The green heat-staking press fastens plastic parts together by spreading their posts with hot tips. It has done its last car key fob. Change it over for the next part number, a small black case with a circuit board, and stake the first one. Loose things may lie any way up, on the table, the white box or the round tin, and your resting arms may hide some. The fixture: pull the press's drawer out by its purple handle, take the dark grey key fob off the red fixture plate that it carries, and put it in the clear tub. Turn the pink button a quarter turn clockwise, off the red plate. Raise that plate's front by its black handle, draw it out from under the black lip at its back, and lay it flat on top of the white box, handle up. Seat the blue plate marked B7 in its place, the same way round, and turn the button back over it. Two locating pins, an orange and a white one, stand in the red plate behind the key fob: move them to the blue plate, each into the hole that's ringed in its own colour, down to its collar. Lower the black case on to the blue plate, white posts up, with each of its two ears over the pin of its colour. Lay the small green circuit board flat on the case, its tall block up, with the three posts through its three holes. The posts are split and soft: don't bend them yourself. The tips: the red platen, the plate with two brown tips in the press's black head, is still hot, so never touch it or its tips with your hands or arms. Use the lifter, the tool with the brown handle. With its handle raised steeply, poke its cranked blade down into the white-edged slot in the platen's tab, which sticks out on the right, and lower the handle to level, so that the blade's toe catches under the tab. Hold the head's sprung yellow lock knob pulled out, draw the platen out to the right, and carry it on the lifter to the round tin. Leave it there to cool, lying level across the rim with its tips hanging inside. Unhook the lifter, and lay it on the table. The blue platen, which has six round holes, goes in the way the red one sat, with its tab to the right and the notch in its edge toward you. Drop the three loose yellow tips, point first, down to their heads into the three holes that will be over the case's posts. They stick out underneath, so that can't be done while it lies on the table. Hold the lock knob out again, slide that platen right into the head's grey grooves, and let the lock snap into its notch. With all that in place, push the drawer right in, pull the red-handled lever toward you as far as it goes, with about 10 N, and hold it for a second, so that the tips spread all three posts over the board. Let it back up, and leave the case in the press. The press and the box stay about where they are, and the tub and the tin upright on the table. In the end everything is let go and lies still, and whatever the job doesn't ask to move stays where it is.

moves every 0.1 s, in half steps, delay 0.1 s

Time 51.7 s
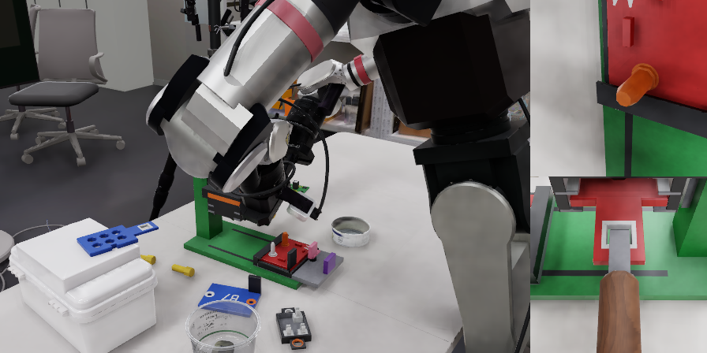C523 R505618533457563435416500555020e579542550 L500621490512585551453550427021e481547397

L500502500500500500489
L500502500500500500489
L500502500500500500489
L503500497
L505500497
L507500495
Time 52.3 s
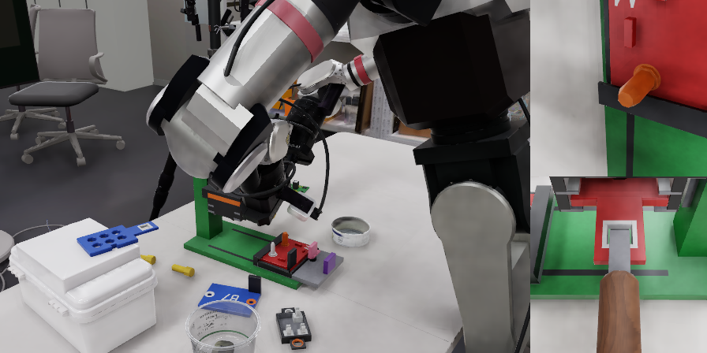C523 R505618533457563435416500555020e579542550 L500622489512585551453550427021e481547397

L507500495
L508500493
L508500493
L508500493
L507500495
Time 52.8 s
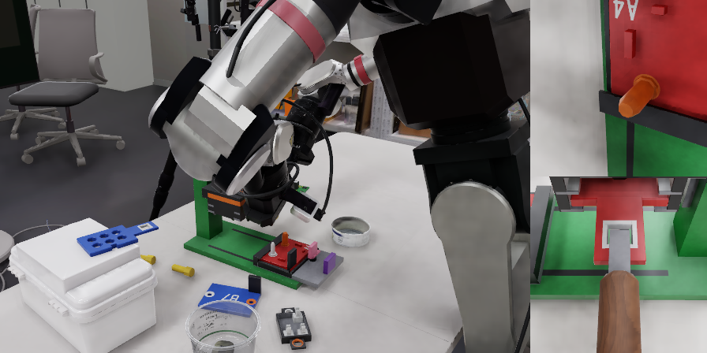C523 R505618533457563435416500555020e579542550 L502621488512585551453550427021e482547396

L505502497
L503502497
L503500497
L504500498
L503502497
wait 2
R505500507
R508500512503498500490
R513500518
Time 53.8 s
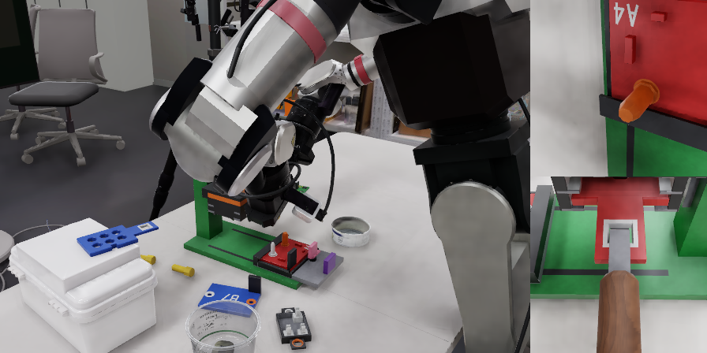C523 R505618533457563435416499554020e580542551 L502621488512585551453550427021e482547396

R515500523
R514500527
R516500528
R516498528
R516498528
